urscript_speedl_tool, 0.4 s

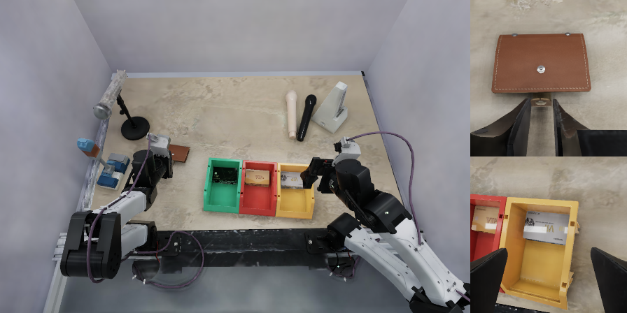R 249 764 352, -21 55 81, 97 25 8, 86. L -248 891 463, 17 49 86, 98 -1 -19, 19. Camera 933, 0 88 48, 100 0 0

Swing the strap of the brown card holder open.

speedl(in_tool([0.000, 0.000, 0.000, 0.00, 0.00, 0.00]), a=5) # right
rq_move(0) # right
speedl(in_tool([-0.017, -0.001, 0.006, -0.04, 0.04, 0.00]), a=5) # left
rq_move(236) # left
